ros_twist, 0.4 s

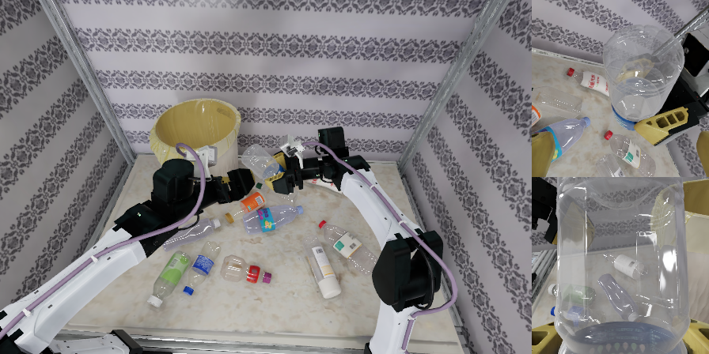R 410 -26 303, 1 97 -23, 99 -4 -12, 60. L 357 50 342, 71 -64 -30, -34 -68 64, 92. Camera -65 -26 848, 65 1 -76, 3 -100 1

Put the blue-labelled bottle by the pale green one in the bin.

right_twist: {linear: {x: 0.000, y: 0.000, z: 0.000}, angular: {x: 0.00, y: 0.00, z: 0.00}}
right_gripper: {position: 0.019}
left_twist: {linear: {x: 0.001, y: 0.000, z: -0.001}, angular: {x: 0.00, y: -0.01, z: 0.00}}
left_gripper: {position: 0.093}
